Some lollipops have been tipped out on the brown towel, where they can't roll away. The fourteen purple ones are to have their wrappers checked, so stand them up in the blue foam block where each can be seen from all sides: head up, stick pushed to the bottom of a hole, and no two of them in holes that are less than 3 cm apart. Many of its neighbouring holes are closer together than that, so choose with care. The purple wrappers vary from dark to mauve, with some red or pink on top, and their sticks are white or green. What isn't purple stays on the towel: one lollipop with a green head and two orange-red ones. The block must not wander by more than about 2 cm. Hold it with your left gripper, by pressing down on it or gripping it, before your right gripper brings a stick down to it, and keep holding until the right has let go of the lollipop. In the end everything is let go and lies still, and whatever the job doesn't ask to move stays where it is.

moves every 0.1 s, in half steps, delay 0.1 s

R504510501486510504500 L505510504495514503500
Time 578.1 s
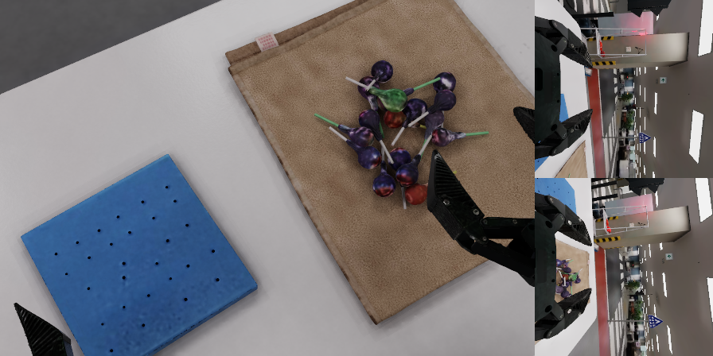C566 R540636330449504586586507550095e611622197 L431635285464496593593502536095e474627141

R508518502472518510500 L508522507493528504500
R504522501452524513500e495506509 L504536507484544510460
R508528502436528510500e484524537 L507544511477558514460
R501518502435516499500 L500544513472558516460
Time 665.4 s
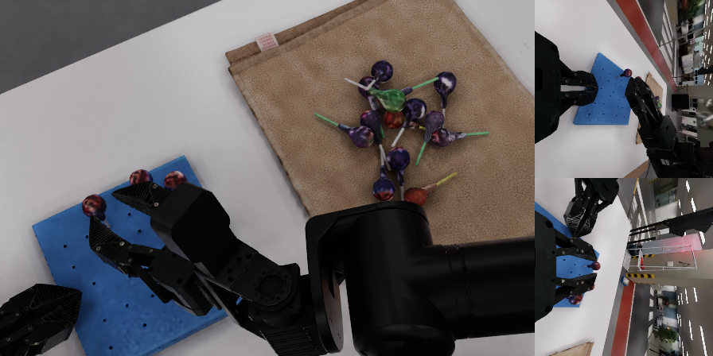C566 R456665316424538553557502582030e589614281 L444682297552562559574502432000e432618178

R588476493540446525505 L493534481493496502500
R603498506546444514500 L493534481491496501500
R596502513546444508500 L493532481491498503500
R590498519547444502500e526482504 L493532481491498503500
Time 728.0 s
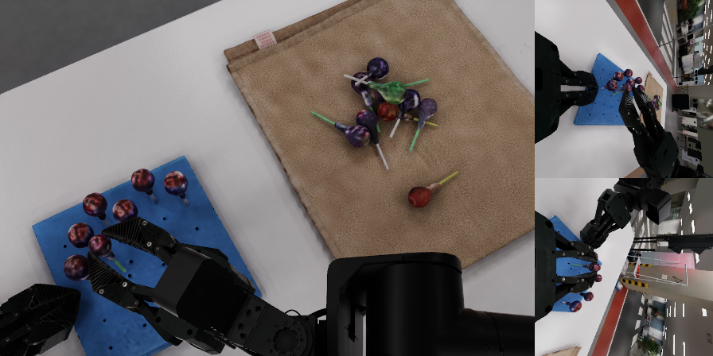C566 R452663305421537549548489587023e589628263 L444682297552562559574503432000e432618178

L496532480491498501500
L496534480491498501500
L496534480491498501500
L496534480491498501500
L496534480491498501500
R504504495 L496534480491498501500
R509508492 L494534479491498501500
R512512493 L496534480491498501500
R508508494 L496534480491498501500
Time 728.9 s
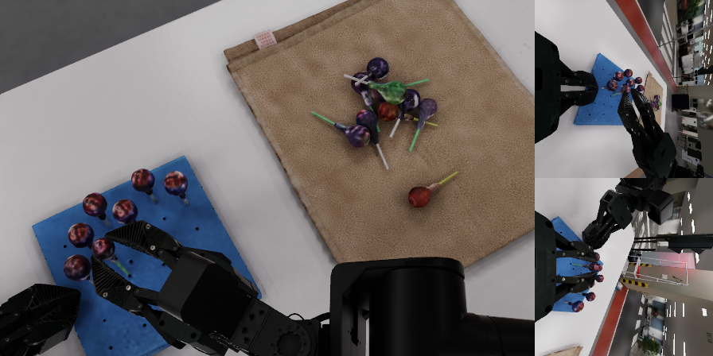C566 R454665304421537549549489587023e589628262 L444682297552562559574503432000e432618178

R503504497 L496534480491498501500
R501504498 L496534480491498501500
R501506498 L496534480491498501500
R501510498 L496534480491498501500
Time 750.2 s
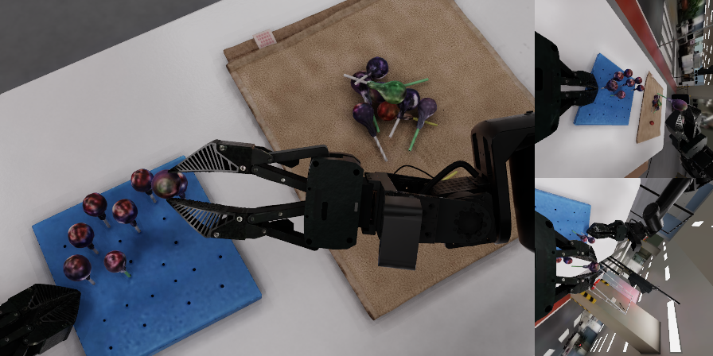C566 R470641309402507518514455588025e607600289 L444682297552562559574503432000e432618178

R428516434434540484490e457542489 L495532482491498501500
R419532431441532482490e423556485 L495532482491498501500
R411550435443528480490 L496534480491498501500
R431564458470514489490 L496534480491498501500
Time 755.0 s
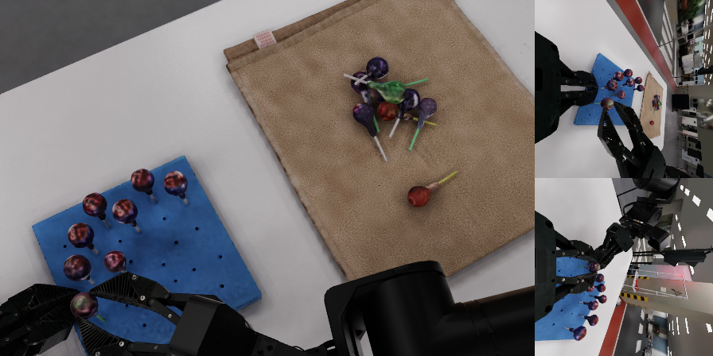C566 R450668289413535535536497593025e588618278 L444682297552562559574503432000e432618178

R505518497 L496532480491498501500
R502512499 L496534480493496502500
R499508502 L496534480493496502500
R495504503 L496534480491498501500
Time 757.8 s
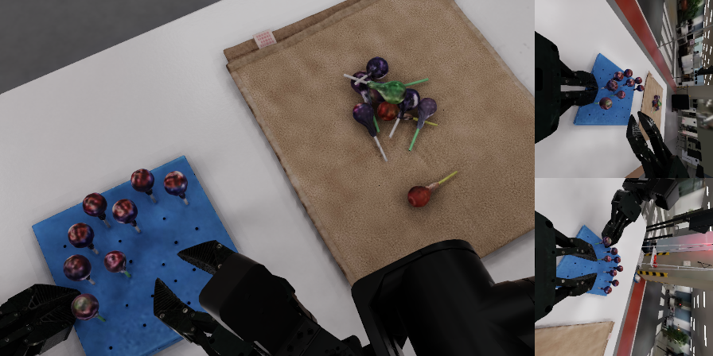C566 R477665304445560558569493572031e595614281 L444682297552562559574503433000e432618178

R597486594476556470500 L496534480491498501500
R597492599476554470500 L496534480491498501500
R599494606473550471500 L496534480491498501500
R597496605468546474500 L496534480491498501500
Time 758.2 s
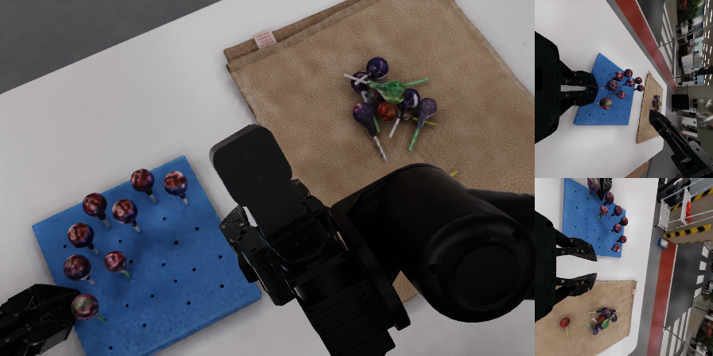C566 R498665322486581556589485544031e591610285 L444682297552562559574503433000e432618178

R599498612467542477500 L496536480491498501500
R607496623472536477500 L496536480491498501500
R588506596471526485500 L496534480491498501500
R573508581473518492500 L496534480491498501500
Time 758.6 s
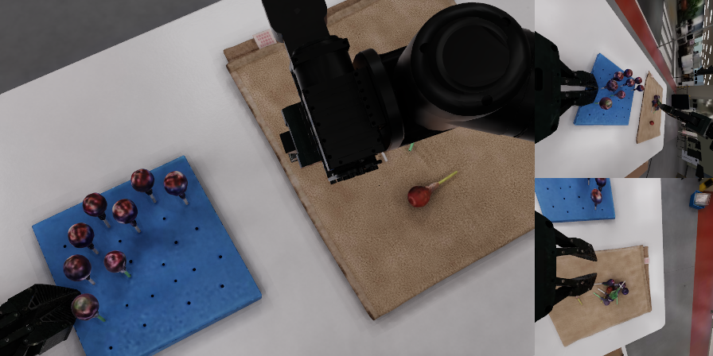C566 R517667342510593534595481525031e589596295 L444682297552562559574503432000e432618178

R549510553480512496500e489452524 L495532482491498501500
R529508536488508498500e490458520 L495532482491498501500
R518506518 L495532482491498503500
R508500507 L496534480491498503500
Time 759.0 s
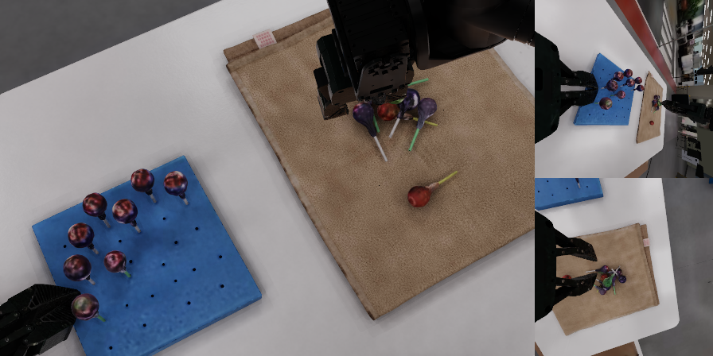C566 R524668350513596523596482521031e587589299 L444682297552562559574503432000e432618178

L496532480491498501500
L495532482491498501500
L495532482491498501500
L496532480491498501500
L496534480493498502500
L496534480493498502500
L496534480491498501500
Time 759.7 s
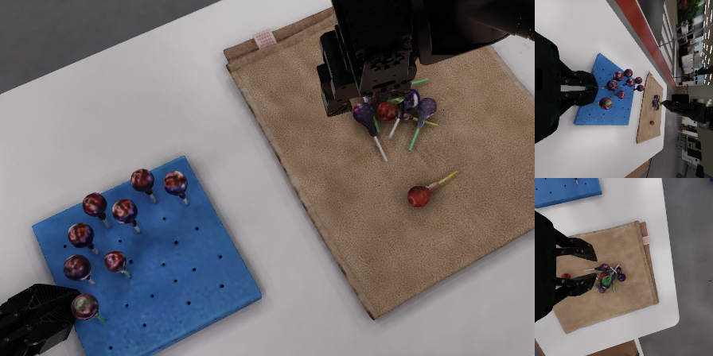C566 R524668350513596523596482522031e587589299 L444682297552562559574503432000e432618178

L496534480491498501500
L496534480491498501500
R500512508500498508500 L496534480491498501500
R501522517497498516500 L496534480491498501500
R511532520496500511500 L496534480491498501500
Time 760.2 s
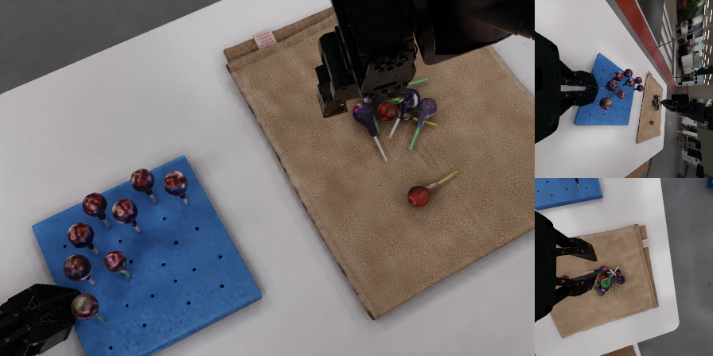C566 R523671351506597522596488524031e587589299 L444682297552562559574503432000e432618178

R511536518498500506500 L496534480491498501500
R506540514496500505500 L496534480491498501500
R504544514496500507500 L496534480491498501500
R507536512 L496534480491498501500
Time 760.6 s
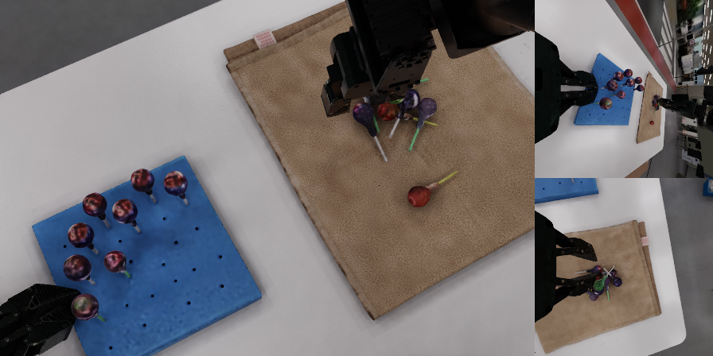C566 R524678354500598520597494525031e587590299 L444682297552562559574503432000e432618178

R506528506 L496534480491498501500
R502520501 L495532482491498501500
R502514499 L495532482491498501500
R504506501500500500469 L496532480491498501500
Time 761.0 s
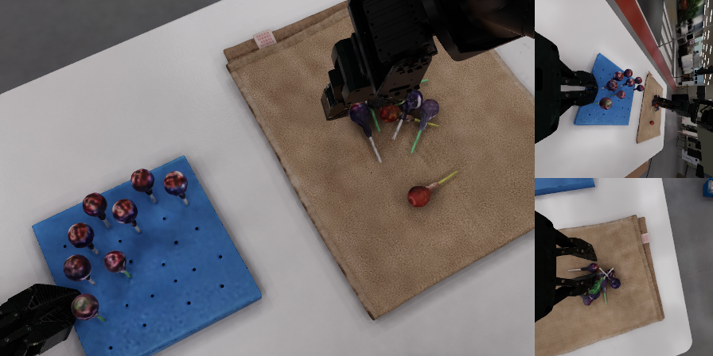C566 R524682355500598520597494524031e585591298 L444682297552562559574503432000e432618178

R504504501500500500469 L496534480491498501500
R504504501500500500477 L496534480491498501500
R504504499500500500477 L496534480491498501500
R504504499500502500477 L496534480491498501500
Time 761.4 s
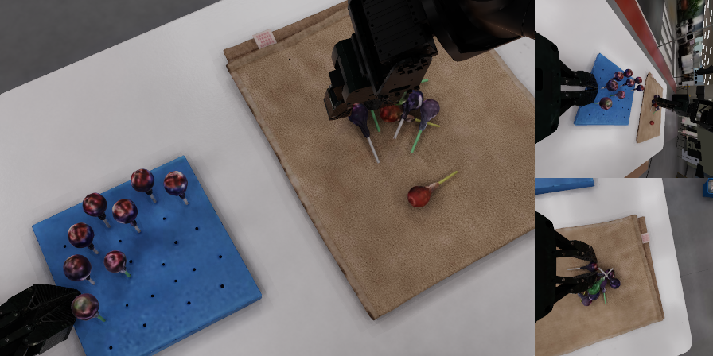C566 R524682355500598520597495525024e586591298 L444682297552562559574503432000e432618178

R505492497 L496534480491498501500
R506482495 L496534480491498501500
R504464495 L496536480491498501500
R505450491 L494536479491498501500
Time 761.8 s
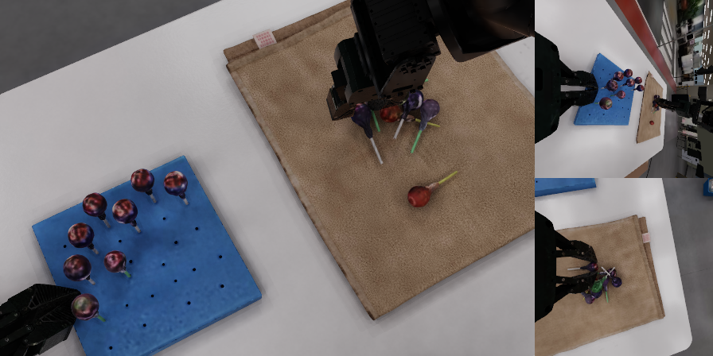C566 R525678353501598520597494524024e588590298 L444682297552562559574503432000e432618178

R505446491 L496534480491496501500
R504448493 L496534480491496503500
R501462496 L496534480491498503500
R500474500 L496532480491498501500
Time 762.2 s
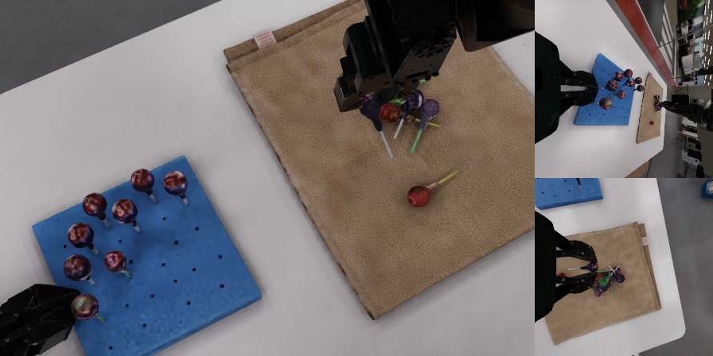C566 R526669351501598520597494524024e593588299 L444682297552562559574503433000e432618178

R502488501 L495532482491498501500
R501494504 L495532482491498501500
R501498504 L496532480491498501500
R501498504 L496534480491498501500
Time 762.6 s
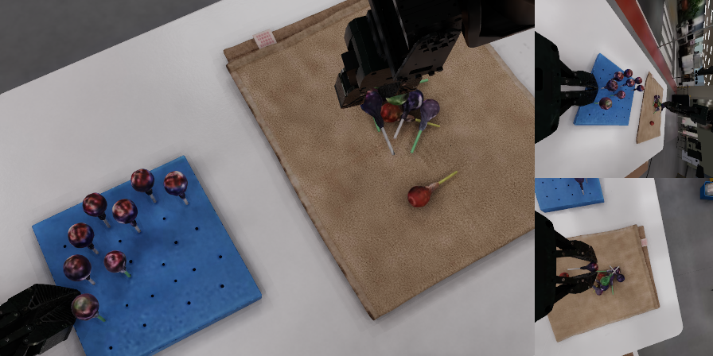C566 R526667351501598520597494524024e595588298 L444682297552562559574503433000e432618178

L496534480491498501500
L496534480491498501500
L496534480491498501500
L496534480491498501500
L496534480491498501500
L496534480491498501500
R483488488506500506490 L496536480491498501500
R463476476511500512490 L494536479491498501500
R437476453521494525490 L496534480491498501500
R420480442533490537490 L496534480491498501500
R414486425535482542490 L496534480491498501500
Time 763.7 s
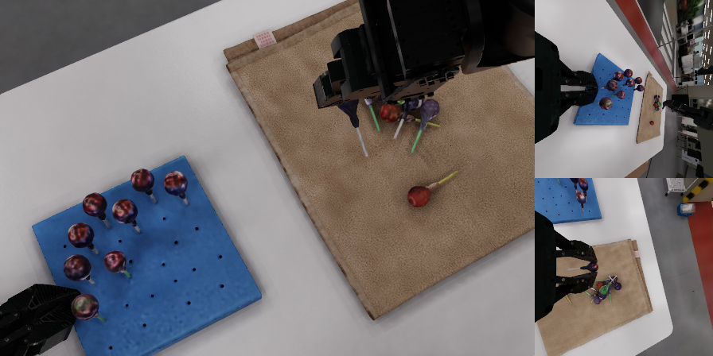C566 R514662346483591537596507526024e603592294 L444682297552562559574503433000e432618178

R413490423536476545490 L495532482491498501500
R417496424538470545490 L495532482491498501500
R420504421537466543490 L496532480491498501500
R424512420538460539490 L496534480491498503500
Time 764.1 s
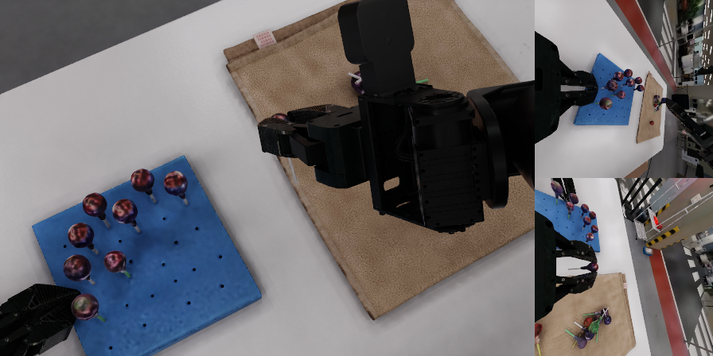C566 R494657334445563555582527551024e613600286 L444682297552562559574503432000e432618178

R425514425539456535490 L496534480491498503500
R429526432539452529490 L496534480491498501500
R431530439540450525490e475554465 L496532480491498501500
R448538457535456517490e468546474 L495532482491498501500
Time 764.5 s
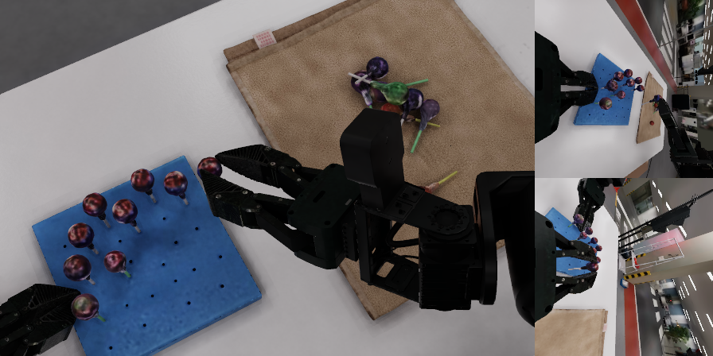C566 R477657320414528543549521585024e612608279 L444682297552562559574503433000e432618178

R462538474528464511490 L495532482491498501500
R478534491519478506490 L496534480491498501500
R487532496510488501490 L496534480493498502500
R494518498504494499490 L496534480493498502500
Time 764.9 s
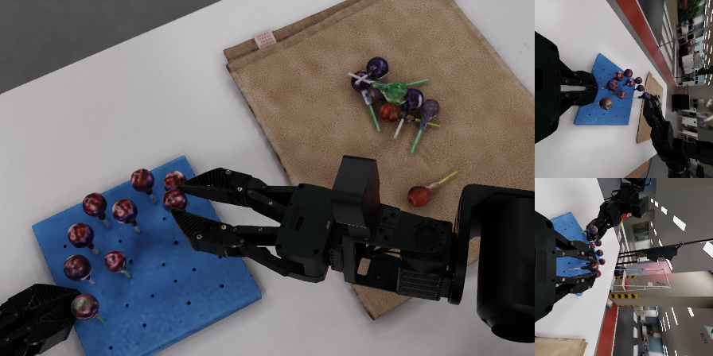C566 R471663316406517529531509595025e606614276 L444682297552562559574503432000e432618178

R498506499 L496534480491498501500
L496534480491498501500
R499502496 L496534480491498501500
R499502496 L496534480491498501500
L496534480491498501500
L496534480491498501500
L496534480491498501500
L496534480491498501500
R508502500 L495532482491498501500
R516502503 L495532482491498501500
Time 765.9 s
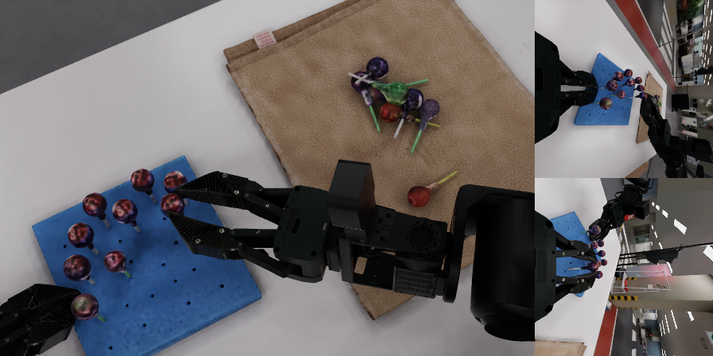C566 R471664316406517528530509595025e605615276 L444682297552562559574503432000e432618178

R517502505 L496532480491498501500
R510502503 L496534480491498501500
R502502501 L496534480491498501500
R501506502 L496534480491498501500
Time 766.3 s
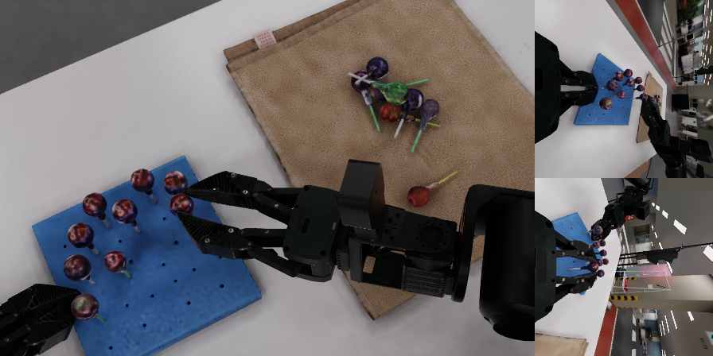C566 R473665317406517528530509595025e606615276 L444682297552562559574503432000e432618178

R499506502 L496534480491498501500
R499504502 L496534480491498501500
R498504501 L496534480491498501500
R498504501 L496534480491498501500
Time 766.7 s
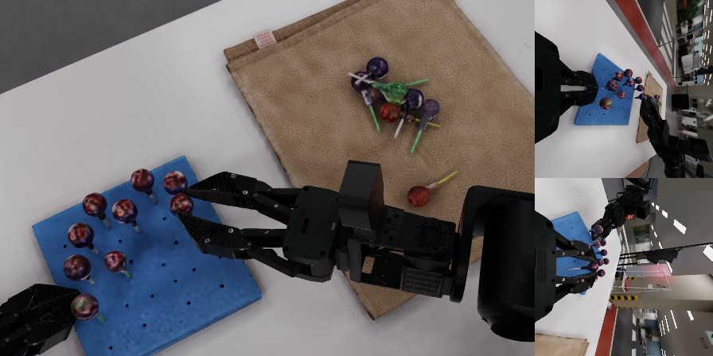C566 R472665317406517529530509595025e606615276 L444682297552562559574503432000e432618178

R498506501 L496534480491498501500
R498506501 L496534480491498501500
R498508501 L496534480491498501500
R499506502 L496534480491498501500
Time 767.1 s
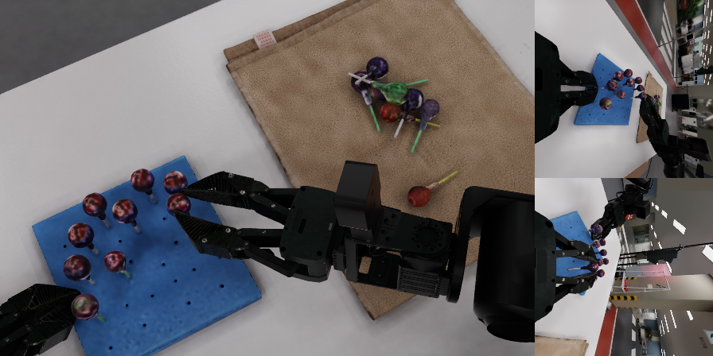C566 R472666317406517529530509595025e605615276 L444682297552562559574503432000e432618178

L496534480491498501500
L496534480491498501500
L496534480491498501500
L496534480491498501500
L496534480491498501500
L496534480491498501500
L496534480491498501500
R502504501 L496534480491498501500
R502506499 L496534480491498501500
R507506498 L496534480491498501500
R512506495 L496534480491498501500
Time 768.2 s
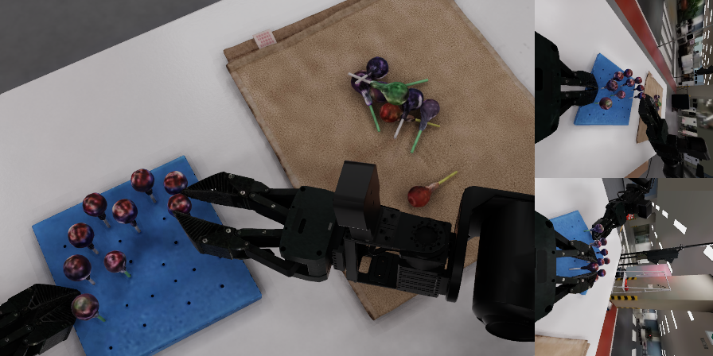C566 R472666317406517529530509595025e605616276 L444682297552562559574503432000e432618178

R512508493 L496534480491498501500
R514512494 L496534480491498501500
R514516494 L496534480491498501500
R512520495 L496534480491498501500
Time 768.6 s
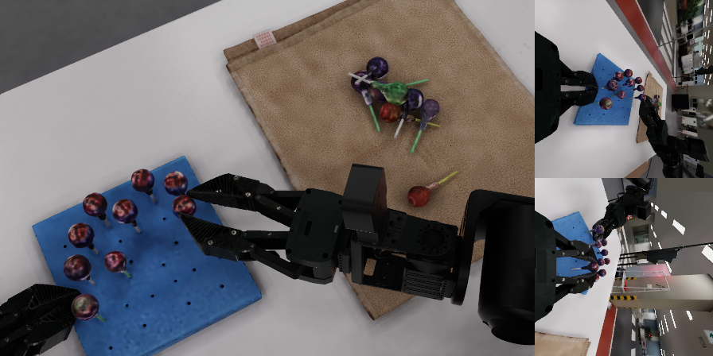C566 R474666317405515529530509595025e606616275 L444682297552562559574503432000e432618178

R509526497 L496534480491498501500
R506524495 L496534480491498501500
R503520497 L496534480491498501500
R500514500 L496534480491498501500
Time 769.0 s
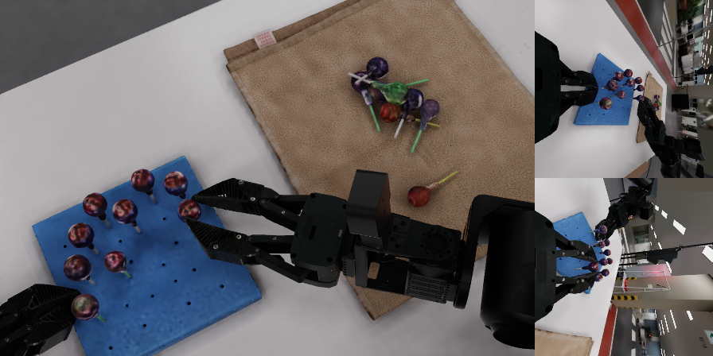C566 R474668316405516529530509595025e606616274 L444682297552562559574503432000e432618178

R498508501 L496534480491498501500
R493504502 L496534480491498501500
R493502502 L496534480491498501500
R496502501 L496534480491498501500
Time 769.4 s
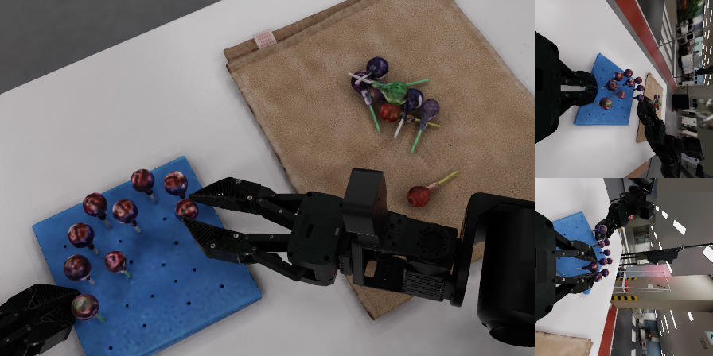C566 R474668317405517528530509595025e605616275 L444682297552562559574503432000e432618178

L496534480491498501500
L496534480491498501500
L496534480491498501500
L496534480491498501500
L496534480491498501500
L496534480491498501500
L495534482491498501500
R500502500498502499514 L495534482491498501500
R500502500498502499507 L496532480491496503500
R500502500500500500505 L495532482491496503500
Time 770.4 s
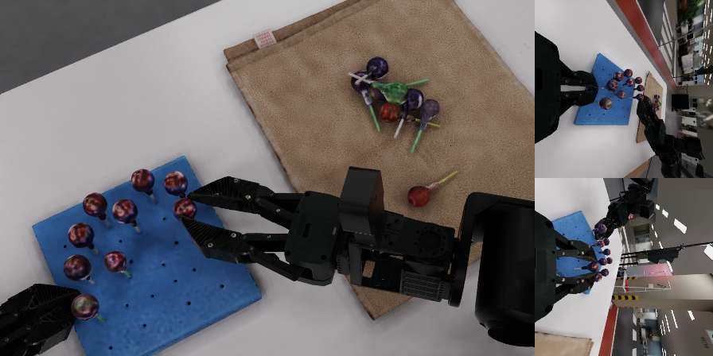C566 R473669317406517529531509595031e605616275 L444682297552562559574503433000e432618178

L495532482493498502500
L496532480493498502500
L496534480491498501500
R512490495 L496534480491498501500
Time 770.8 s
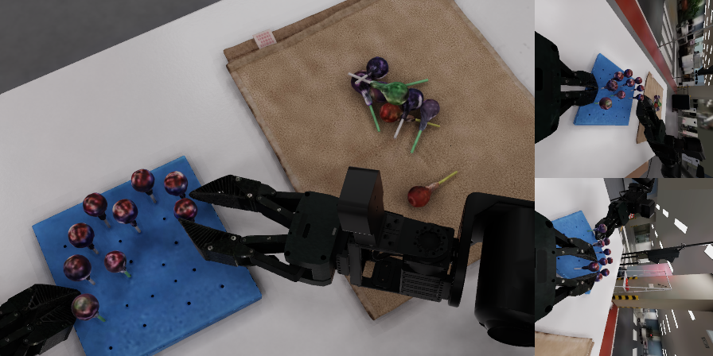C566 R473669317406517529531509595031e606616275 L444682297552562559574503433000e432618178

R526482491 L496534480491498501500
R546480500496510499500 L496534480491498501500
R556480507492520498500 L496534480491498501500
R571482520483544495500 L495534482491498501500
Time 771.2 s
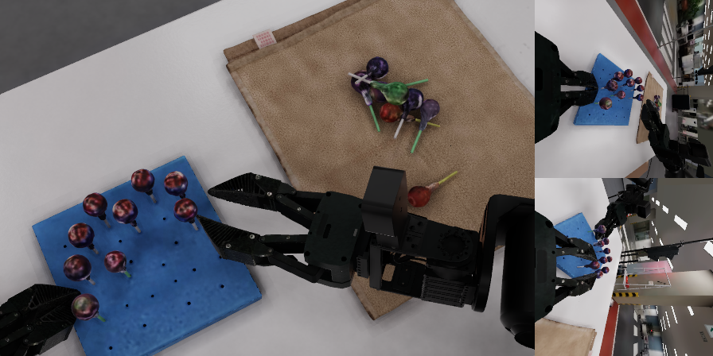C566 R482666317408519535538511592031e613613274 L444682297552562559574503433000e432618178

R580484533473566492500 L495534482491498501500
R578486526467568492500 L496532480491498501500
R577486530464568493500 L496532480491498501500
R578486539462566493500e505512483 L495532482491498501500
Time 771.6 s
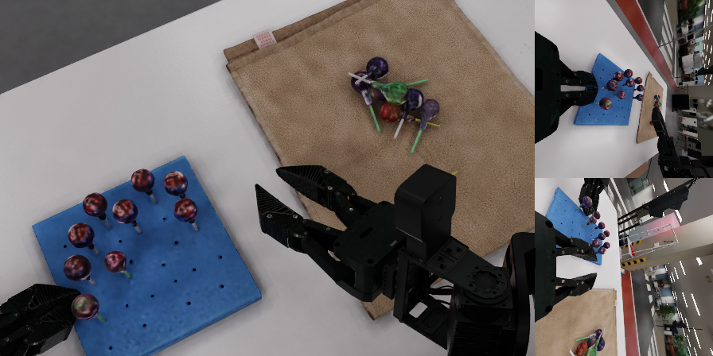C566 R500665326439538570579524556031e619611271 L444682297552562559574503433000e432618178

R578486541458562493500e493514488 L495532482491498501500
R580486547453560496500 L495532482493498502500
R582486552451558497500 L496534480493498502500
R586486562446552498500 L496534480491498501500
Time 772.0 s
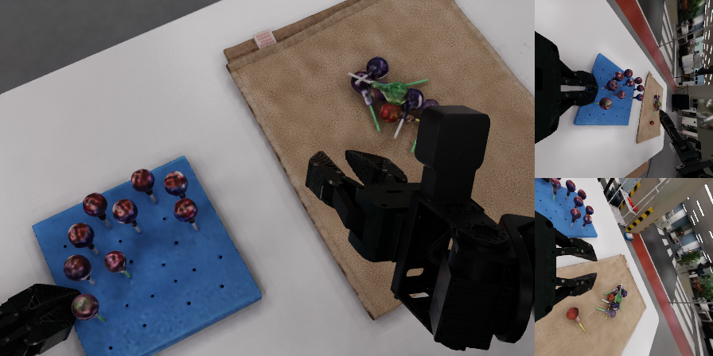C566 R519666334476568569596529504031e619611272 L444682297552562559574503432000e432618178

R588484567441546501500 L496534480491498501500
R605486580437536502500 L496534480491498501500
R612490587435528507500 L496534480491498501500
R603492586447516509500 L496534480491498501500
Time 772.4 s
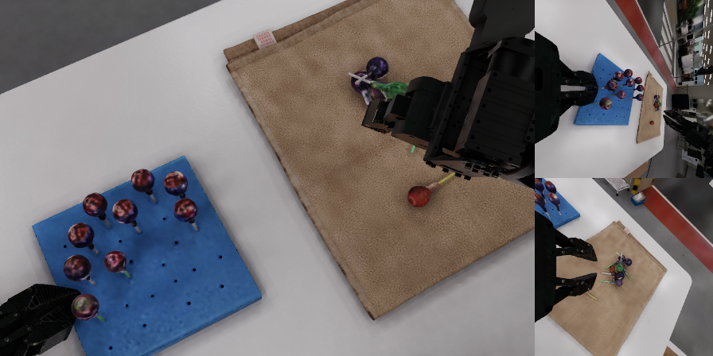C566 R538667345488595530591523466031e618604279 L444682297552562559574503432000e432618178

R585498572459504510500 L496534480491498501500
R554504548476500509500 L496534480491498501500
R533506535488502505500 L496534480491498501500
R511504512493500502500 L496534480491498501500
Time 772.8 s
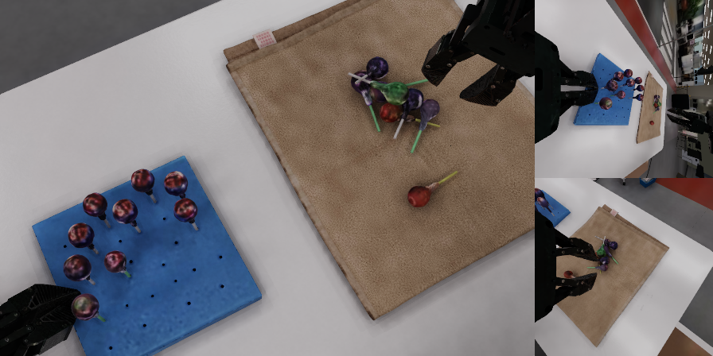C566 R550668354482598510590520462031e618597285 L444682297552562559574503432000e432618178

R503502505e500490506 L496534480491498501500
L496534480491498501500
R506500502 L495534482491498501500
R504498501 L495532482491498501500
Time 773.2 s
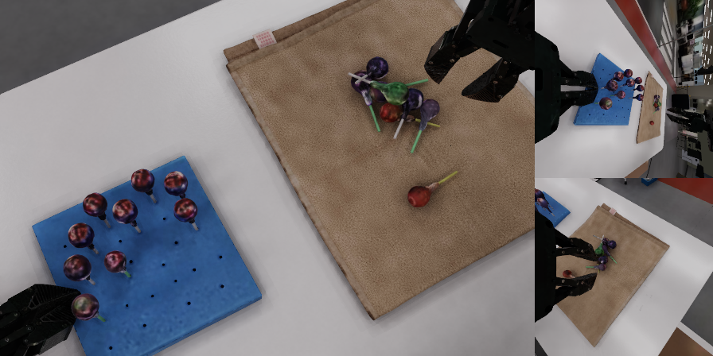C566 R550669355482598509590520461031e617595287 L444682297552562559574503432000e432618178

L495532482491498501500
L496532480491498503500
L496534480491498503500
L496534480493498502500
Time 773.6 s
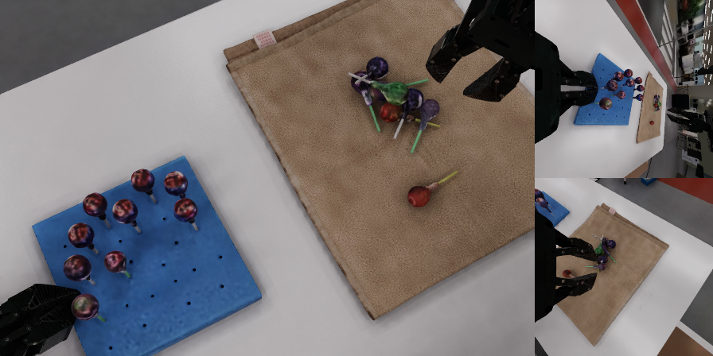C566 R550669355482598509590520461031e617595286 L444682297552562559574503432000e432618178

L495532482493498502500
L496534480491498501500
L496534480491498501500
L496534480491498501500
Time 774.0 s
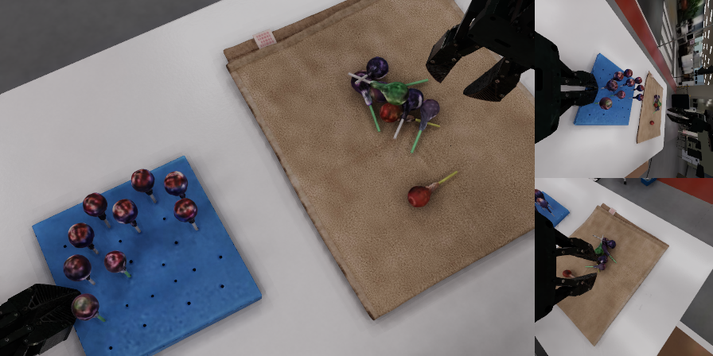C566 R550668355482598509590520461031e615596287 L444682297552562559574503432000e432618178

R494526505497500491500 L496534480491498501500
R491554508491500481500 L496534480491498501500
R486556504492500485500 L495534482491498501500
R494544506495500490500 L495532482491498501500
R499532504 L495532482491496501500
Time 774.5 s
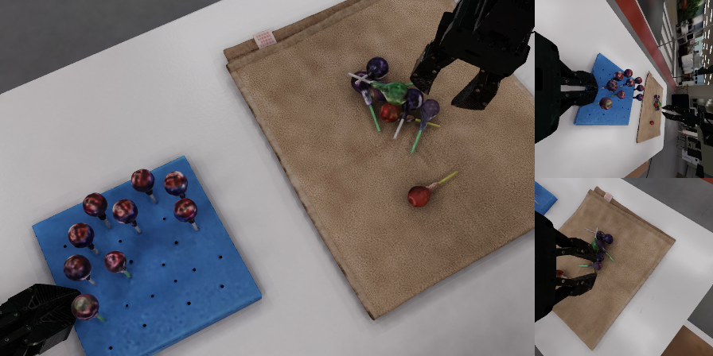C566 R549679356492600504591509460031e607598290 L444682297552562559574503432000e432618178

R496524501 L496532480491496501500
R501524496e499494504 L495532482491498501500
R504526493e501492504 L495532482493498502500
R509524490499500496469 L495532482493498502500
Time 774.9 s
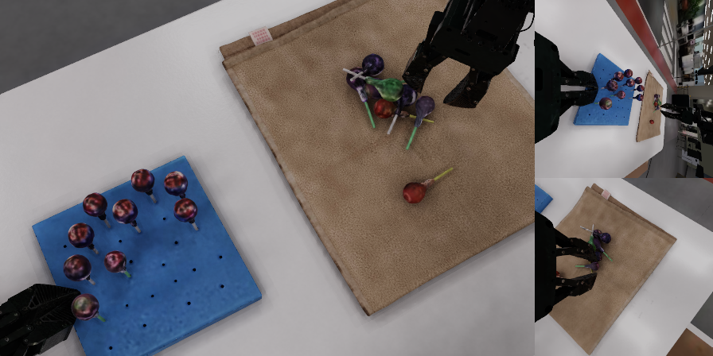C566 R547679358491599505591511461031e605597291 L444682297552562559574502432000e432618178

R510524488497500495469 L496532480491498501500
R517526484495500494479 L496532480491498501500
R518528482495500494494 L495532482491498501500
R519530479495500494500 L495532482491498501500
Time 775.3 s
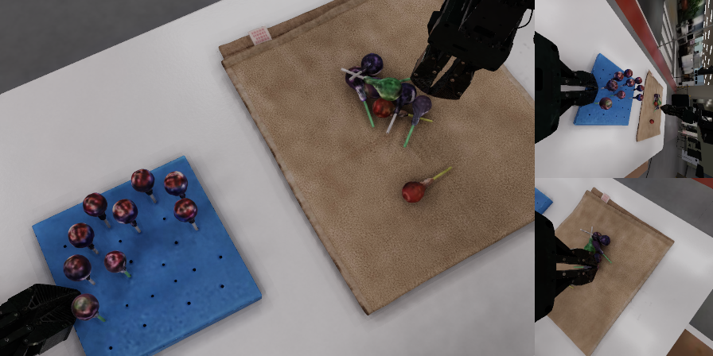C566 R546678359490599506591512460000e605596292 L444682297552562559574503432000e432618178

R517528480495498494500 L496534480491498501500
R517526480496498493500 L496534480491498501500
R517516480494498492500 L496534480491498501500
R517506480494498494500 L496534480491498503500
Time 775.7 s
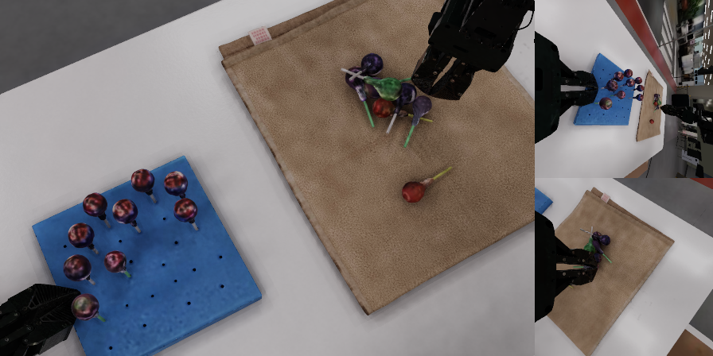C566 R547678359491599506591511460000e606596291 L444682297552562559574503432000e432618178

R514484483495500494500 L496534480491498503500
R509464490 L496534480491498501500
R498450499 L496534480493498502500
R501448504e520470508 L496534480493498502500
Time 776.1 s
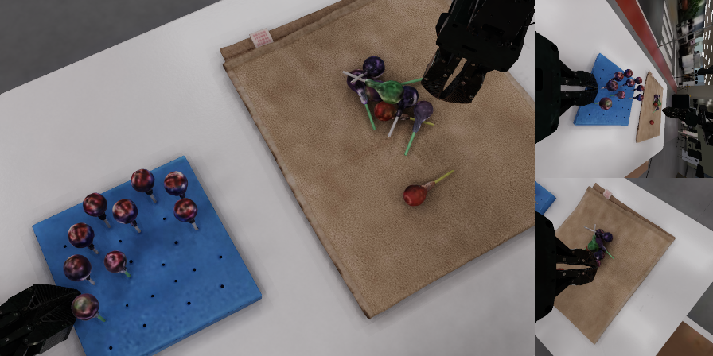C566 R549673356494600503591507460000e608595292 L444682297552562559574503432000e432618178

R499460504e519470508 L496534480491498501500
R501476504 L496534480491498501500
R500490500 L496534480491498501500
L496534480491498501500
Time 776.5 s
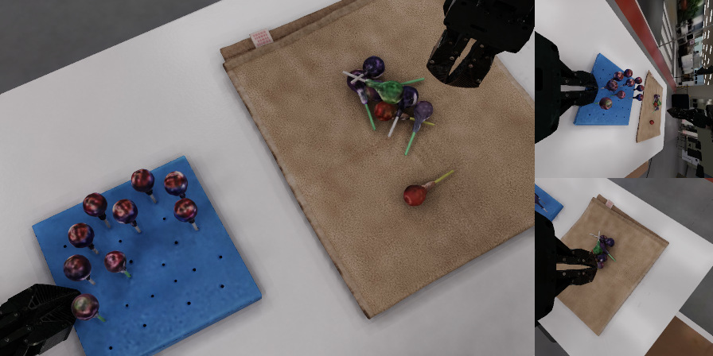C566 R549667356493600504591508460000e610591293 L444682297552562559574503432000e432618178

L495532482491498501500
L495532482491498501500
L495532482491498501500
L496534480491498501500
L496534480491498501500
L496534480491498501500
R501502498500498500532 L496534480491498501500
R501504498500498500532 L496534480491498501500
R502506499502500501525 L496534480491498501500
